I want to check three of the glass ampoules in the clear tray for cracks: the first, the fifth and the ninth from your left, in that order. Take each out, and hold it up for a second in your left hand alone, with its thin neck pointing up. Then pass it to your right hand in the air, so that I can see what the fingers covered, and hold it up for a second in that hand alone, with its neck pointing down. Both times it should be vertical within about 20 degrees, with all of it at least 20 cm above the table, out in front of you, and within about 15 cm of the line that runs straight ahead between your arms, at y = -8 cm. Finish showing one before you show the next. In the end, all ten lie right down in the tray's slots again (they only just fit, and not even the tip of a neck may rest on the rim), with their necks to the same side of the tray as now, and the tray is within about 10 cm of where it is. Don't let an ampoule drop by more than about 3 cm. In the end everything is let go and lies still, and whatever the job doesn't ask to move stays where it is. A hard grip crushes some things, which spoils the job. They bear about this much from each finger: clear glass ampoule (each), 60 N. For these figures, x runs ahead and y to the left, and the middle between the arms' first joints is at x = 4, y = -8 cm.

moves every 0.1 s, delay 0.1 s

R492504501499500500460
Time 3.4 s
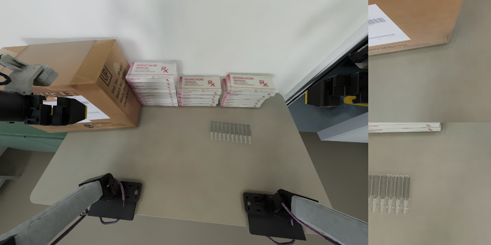C562 R596564300502589546600502491094 L417562295505588547600499491095

R485508501498500500460
R468518502494501501460
R455525502492502501460
R442533503489504501466
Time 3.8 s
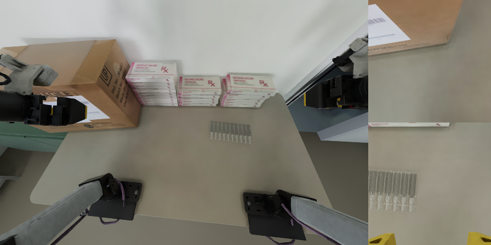C562 R589568300500591542600502494037 L417562295505588547600499491095

R438540504488507501486
R435549506485510501500
R434556507484512500500
R436560507483512500500
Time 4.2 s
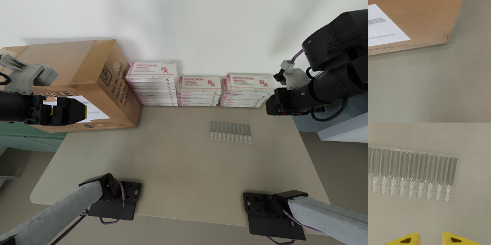C562 R563583302499597525600502497014 L417562295505588547600499491095

R438561506483512500500
R445561505483512501500
R449562504483511501500
R456558502484509502500
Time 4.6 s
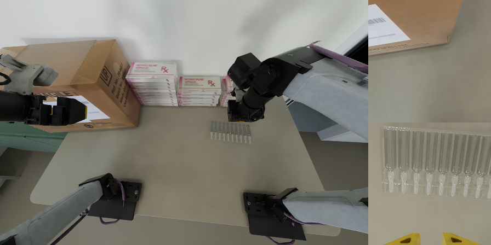C562 R545602304501600509600500491014 L417562295505588547600499491095

R462554500484507503500
R471545500487506503500
R477538500489505503500
R484528500492504503500
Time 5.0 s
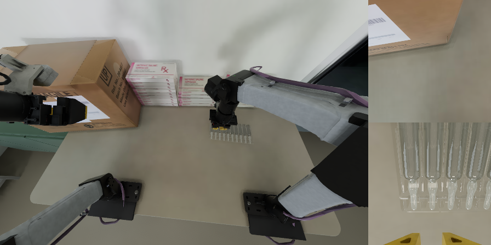C562 R534622305500600491599498485014 L417562295505588547600499491095

R488521499493502503500
R492512498496501502500
R495507497497501501500
R498503496
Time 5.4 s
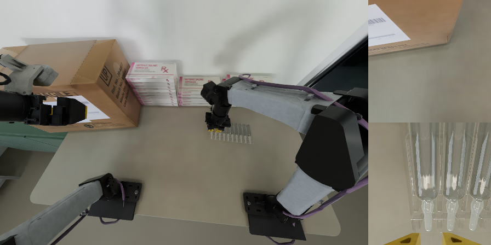C562 R532627306497599488599501483014 L417562295505588547600499491095

R499503495497501499500
R500503494496501499500
R501502493496500499500
R501502493496500498500
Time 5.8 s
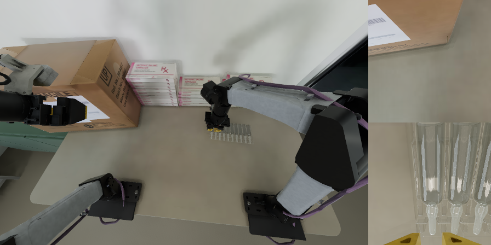C562 R531628306497599489599501483014 L417562295505588547600499491095

R501502493496500498500
R501501494496500498500
R501499496
R500498498
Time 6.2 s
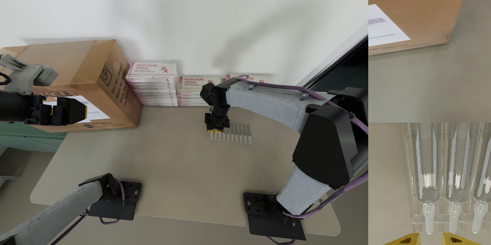C562 R532629305499599485599499483014 L417562295505588547600499491095

R500498500
hold
hold
hold
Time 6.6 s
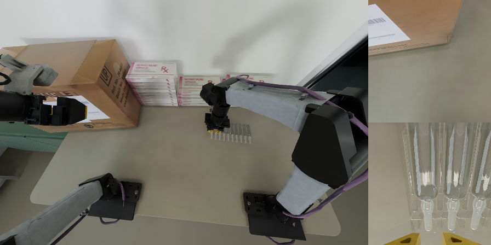C562 R532628304499599485599499483014 L417562295505588547600499491095

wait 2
R499503499
R499505498
R499508497
R499511496
R500513495
R500514495
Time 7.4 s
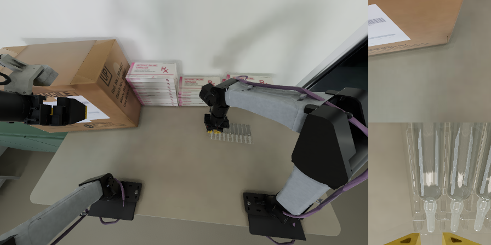C562 R531630304499599485599499483014 L417562295505588547600499491095

R500513497
R500513498
R500514498
R501515498
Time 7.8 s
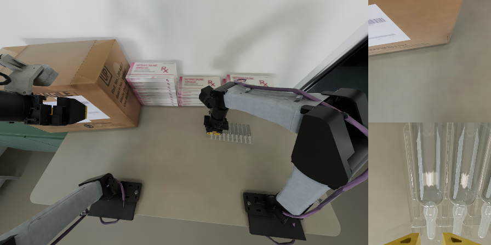C562 R531632303498599486599499483014 L417562295505588547600499491095

R501517498
R501514498
R501511498
R501508498
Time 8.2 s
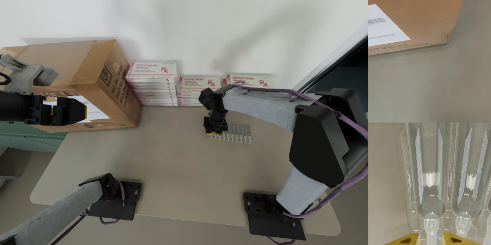C562 R531634303499599485599499483014 L417562295505588547600499491095

R501507498
R502507497
R501506497
R501504499
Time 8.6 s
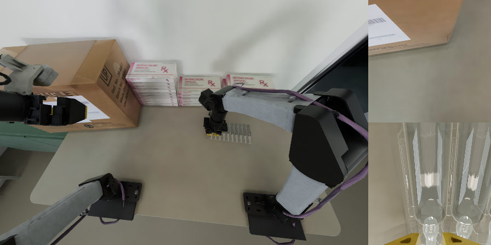C562 R531635303499599485599499483014 L417562295505588547600499491095

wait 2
R500502500
R500503500
R500503500
R500503500
R500502501
hold
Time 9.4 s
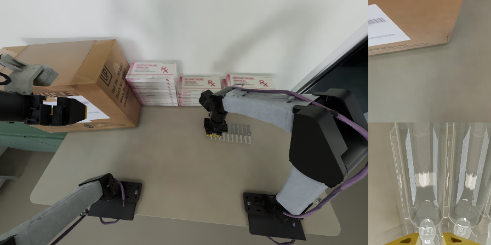C562 R531636302499599485599498483014 L417562295505588547600499491095

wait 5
R500501501501499501492 L500500500500500500460
R499501501501499501492 L500500500500500500460
L500500500500500500474
L500500500500500500494
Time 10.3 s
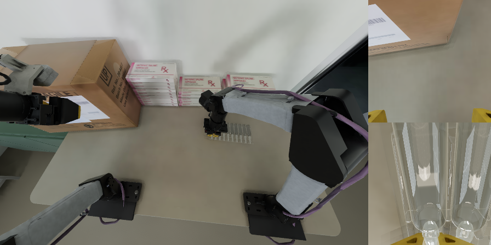C562 R531636303498599485599499483007 L417562295505588547600499491054

hold
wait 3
R500496501 L504500501503503500500
R499492502 L508500503505505501500
R499484502 L520500506512512502500
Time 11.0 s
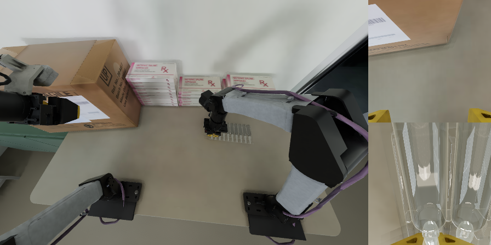C562 R531636303498599485599499483007 L418563294505588547600499491051

R499476502 L530498510519518503500
R497460502501500506500 L540497515527525505500
R495447501502500511500 L546493520533529505500
R492429497505501523500 L555490525540535506500
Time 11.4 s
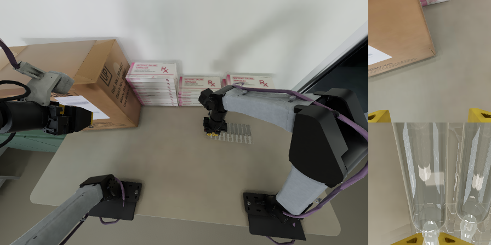C562 R529633303495599485599502483007 L430566294515578560594507468051

R489413496509502535500 L561487528545538507500
R486403493512503547500 L568483529551541507500
R482405488513502553500 L571478530555543506500
R475410486513501558500 L574474529558544506500
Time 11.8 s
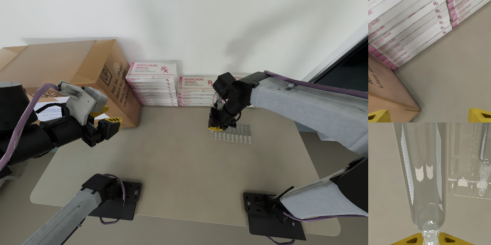C562 R528613302464593494592534479007 L448570297539557573575527439051

R470410486514500561500 L579468525561547505500
R469411488515500561500 L582463518563549504500
R470409491516501560500 L584462512564551503500
R473412494516501555500 L581463505563551502500
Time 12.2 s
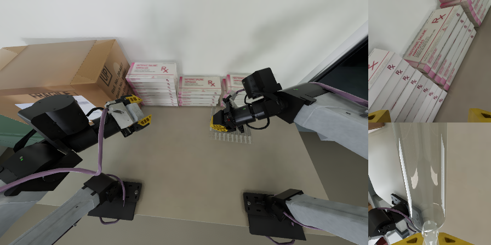C562 R521592296417556506554582480007 L474573306573526563536564432051

R477415496517501551500 L578463498563551501500
R483421499516500542500 L570463491560548499500
R487426499516500536500 L563462486558545498500
R492435498516500527500 L553459486553540496500
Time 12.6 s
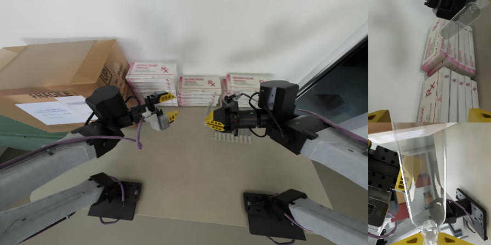C562 R516582296403523513520596481007 L495576309593513533506586450051

R495443496515499520500 L544466486547535496500
R498453495514499513500 L531477487535526498500
R500464495511499509500 L521487488526520499500
R500473494509499506500 L511491489516512499500
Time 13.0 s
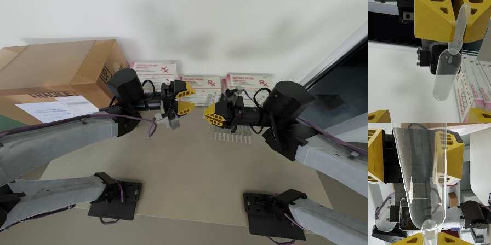C562 R514572297401505514504599488007 L508568307600503505497599486051

R501478494508500504500 L506496492509508499500
R501480494507500503500 L504498495505505500500
R501481495507500503500 L503498497503503500500
R501483495507500503500 L503498498502503500500
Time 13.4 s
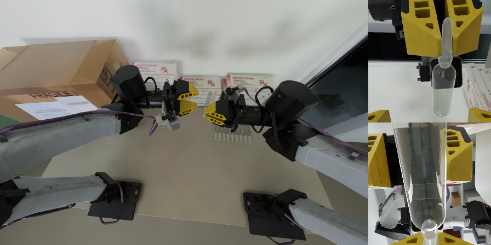C562 R514569296401503514501600490007 L510567306600503498497600497051

R501487497505500502500 L503498498
R500492499503500501500 L503499499
R500497500
hold
